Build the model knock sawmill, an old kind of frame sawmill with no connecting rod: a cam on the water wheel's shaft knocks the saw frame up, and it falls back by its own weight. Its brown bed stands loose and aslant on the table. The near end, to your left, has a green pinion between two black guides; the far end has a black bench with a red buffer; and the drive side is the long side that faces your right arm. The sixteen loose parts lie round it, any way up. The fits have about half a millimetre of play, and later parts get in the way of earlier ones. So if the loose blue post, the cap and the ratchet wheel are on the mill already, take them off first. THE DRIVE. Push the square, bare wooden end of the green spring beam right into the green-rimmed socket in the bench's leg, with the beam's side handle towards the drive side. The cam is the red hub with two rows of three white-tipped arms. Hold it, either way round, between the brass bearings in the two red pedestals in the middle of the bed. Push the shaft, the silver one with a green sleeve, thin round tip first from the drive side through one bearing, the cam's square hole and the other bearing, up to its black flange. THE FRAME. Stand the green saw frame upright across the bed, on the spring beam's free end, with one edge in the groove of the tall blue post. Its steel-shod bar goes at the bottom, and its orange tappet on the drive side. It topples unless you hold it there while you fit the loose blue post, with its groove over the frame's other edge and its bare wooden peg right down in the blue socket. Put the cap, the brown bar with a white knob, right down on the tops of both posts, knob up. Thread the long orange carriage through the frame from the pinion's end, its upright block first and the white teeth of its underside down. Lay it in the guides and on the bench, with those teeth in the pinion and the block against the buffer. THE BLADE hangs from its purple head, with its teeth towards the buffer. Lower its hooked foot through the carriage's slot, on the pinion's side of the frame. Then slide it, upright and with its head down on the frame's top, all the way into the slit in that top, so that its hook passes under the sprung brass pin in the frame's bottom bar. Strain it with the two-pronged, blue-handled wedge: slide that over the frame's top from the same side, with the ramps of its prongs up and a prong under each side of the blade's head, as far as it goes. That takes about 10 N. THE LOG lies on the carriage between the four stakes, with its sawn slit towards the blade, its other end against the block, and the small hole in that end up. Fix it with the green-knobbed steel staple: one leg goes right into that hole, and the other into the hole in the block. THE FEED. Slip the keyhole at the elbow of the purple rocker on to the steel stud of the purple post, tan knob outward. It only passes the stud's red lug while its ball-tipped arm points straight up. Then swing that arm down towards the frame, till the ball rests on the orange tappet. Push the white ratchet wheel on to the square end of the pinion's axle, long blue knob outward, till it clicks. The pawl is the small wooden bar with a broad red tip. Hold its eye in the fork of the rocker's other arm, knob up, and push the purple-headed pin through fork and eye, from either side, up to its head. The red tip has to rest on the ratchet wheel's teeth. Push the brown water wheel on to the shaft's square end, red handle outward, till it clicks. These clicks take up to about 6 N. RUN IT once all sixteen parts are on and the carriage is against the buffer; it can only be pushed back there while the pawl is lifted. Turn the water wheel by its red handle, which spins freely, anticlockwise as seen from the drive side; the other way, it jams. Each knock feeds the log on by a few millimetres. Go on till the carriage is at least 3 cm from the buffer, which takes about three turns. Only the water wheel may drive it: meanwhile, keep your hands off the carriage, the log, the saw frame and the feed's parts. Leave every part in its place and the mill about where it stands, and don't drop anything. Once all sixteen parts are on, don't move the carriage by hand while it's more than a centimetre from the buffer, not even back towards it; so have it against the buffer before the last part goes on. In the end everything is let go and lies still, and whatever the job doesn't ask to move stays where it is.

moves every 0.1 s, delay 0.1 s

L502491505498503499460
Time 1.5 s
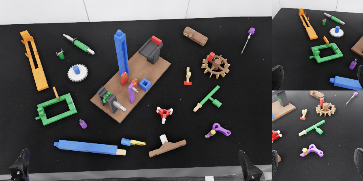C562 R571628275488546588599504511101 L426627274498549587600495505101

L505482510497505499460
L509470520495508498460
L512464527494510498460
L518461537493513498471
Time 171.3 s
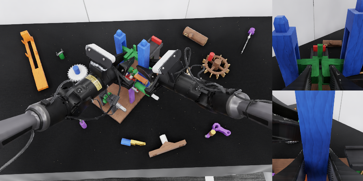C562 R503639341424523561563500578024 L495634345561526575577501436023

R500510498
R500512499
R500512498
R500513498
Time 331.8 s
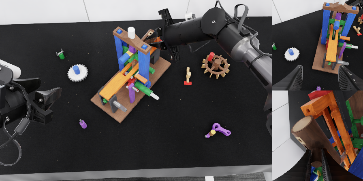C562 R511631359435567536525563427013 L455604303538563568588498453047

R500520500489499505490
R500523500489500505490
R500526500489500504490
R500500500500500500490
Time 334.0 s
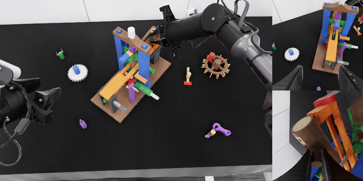C562 R513630361441571539528564428013 L455604303538563568588498453047

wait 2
R499499498501499500490
R497499496
R496500494502499500490
R495501493
R494500493
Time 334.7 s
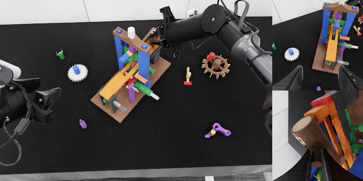C562 R513631360441571539529563428013 L455604303538563568588498453047

R493501493
R493503494500499502490
R494504495498499503490
R495506496496499504490
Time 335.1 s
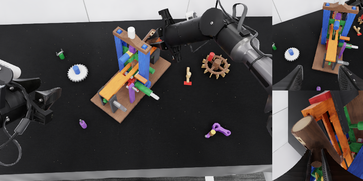C562 R512632359440570539528564428013 L455604303538563568588498453047

R496508497495499505490
R497510497494499505490
R499513498493499505490
R500515498491498505490
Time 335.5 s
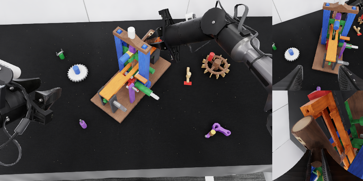C562 R511631359437568537525563427013 L455604303538563568588498453047

R500518499490498506490
R500520499490499506490
R500523500489499505490
R500526499490499503490
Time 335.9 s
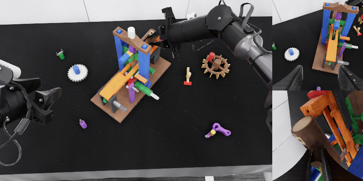C562 R512631360431564533520561424013 L455604303538563568588498453047

R500500500500500500490
R500500500500500500490
R500503499
R499503499
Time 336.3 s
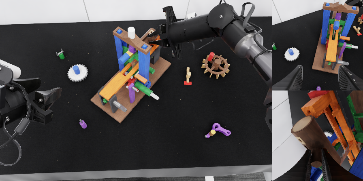C562 R512631360430564533520561423013 L455604303538563568588498453047

R499503499
R500503499500500497490
R501502500502500495490
R502501501503500493490
R503500501504500493490
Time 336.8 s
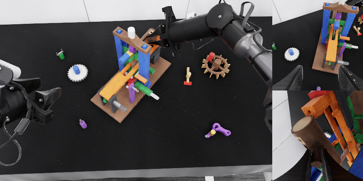C562 R512631360432566533523561424013 L455604303538563568588498453047

R504499502504501493490
R505498503505501493490
R505498504505502494490
R504497504505502495490
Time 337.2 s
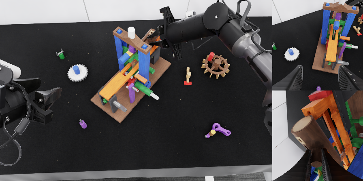C562 R512631360437569534528562426013 L455604303538563568588498453047

R504497504504502497490
R503496504503501498490
R503496504
R502496503
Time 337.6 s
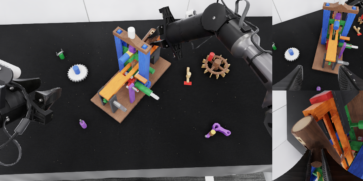C562 R513631360440571536530562428013 L455604303538563568588498453047

R501497502
R501497502
R501497502
R501497502
R500498501
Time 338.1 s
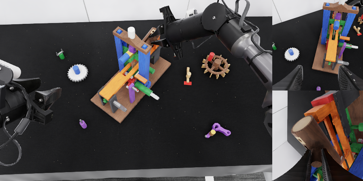C562 R513631361440571537530563428013 L455604303538563568588498453047

R500498500
R500498500
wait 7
R497499499501500500490
R495498498502501500490
R493500496
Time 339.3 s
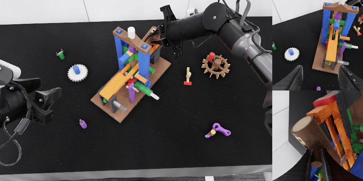C562 R513630361440570539529564429013 L455604303538563568588498453047

R492502494501500499490
R492505493
R493507493
R495508494498500500490
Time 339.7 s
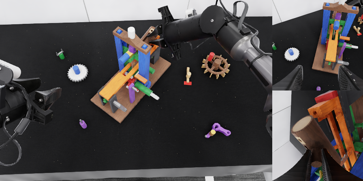C562 R511630360440570540529565430013 L455604303538563568588498453047

R495509495497500502490
R497509497495500503490
R497510498494500505490
R498511498493499505490
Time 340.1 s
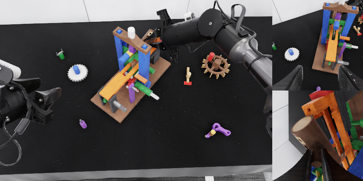C562 R511632359439569539527564428013 L455604303538563568588498453047

R498513499492499506490
R499515498491498505490
R499518498490498505490
R499520499489498505490
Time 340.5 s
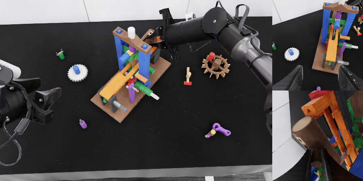C562 R511631360434566536523563426013 L455604303538563568588498453047

R499523499488498505490
R499526500488499504490
R500528500489499502490
R502529500490499501490
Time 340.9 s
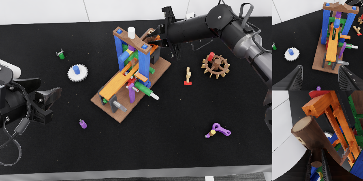C562 R511631361430563533519561424013 L455604303538563568588498453047

R505529499491499499490
R504530498492499498490
R504530498492499497490
R504530498492499497490
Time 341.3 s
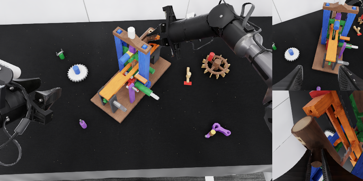C562 R511631361429562532519561423013 L455604303538563568588498453047

R504530498492499497490
R504529498492499497490
R504529498492499497490
R500500500500500500490
hold
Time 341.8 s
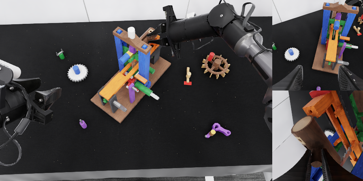C562 R511631361429562532519561423013 L455604303538563568588498453047

R500503500
R501504500
R502503500501500497490
R502502500502500494490
R502501500503500493490
R504500501504501492490
R504499501504501492490
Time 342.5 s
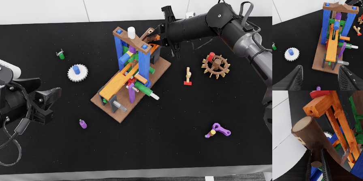C562 R512631361432565533523562425013 L455604303538563568588498453047

R504498501504501492490
R504497501505501492490
R504496501505501492490
R503496501504501494490
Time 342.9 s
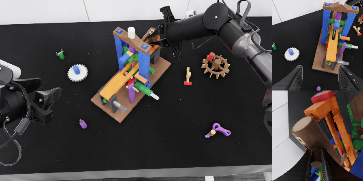C562 R513631361438569536529563428013 L455604303538563568588498453047

R502496501503501497490
R501495501
R501495501
R501495501
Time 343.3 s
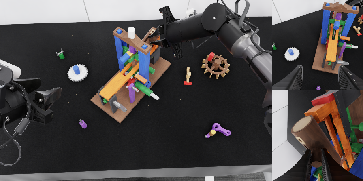C562 R513631361439571537530563429013 L455604303538563568588498453047

R501495501
R500496501
R499496500
R499496500
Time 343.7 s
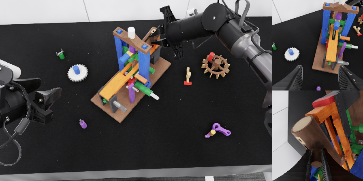C562 R513631361441571538530564429013 L455604303538563568588498453047

R499497499
R498497499
R498498499
R499498500
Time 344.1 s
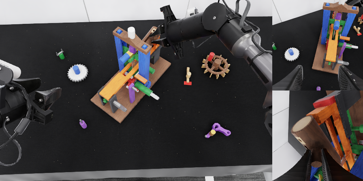C562 R514631361441571538530564429013 L455604303538563568588498453047

R499499500
hold
R498499498
R497499495501501500490
R496500494
R495502493
R495505494
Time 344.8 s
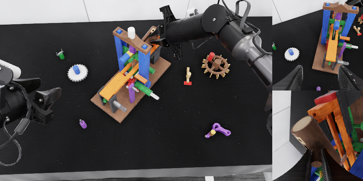C562 R512630360440570540529565430013 L455604303538563568588498453047

R496507494
R496508495499500500490
R497509496498500501490
R498510497496499503490
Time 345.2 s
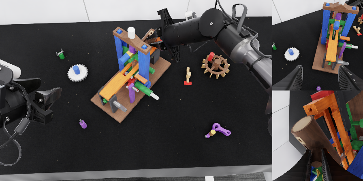C562 R511631358441570540528565429013 L455604303538563568588498453047

R499510498494499504490
R499511499493499505490
R500513499492499506490
R500514499491498506490
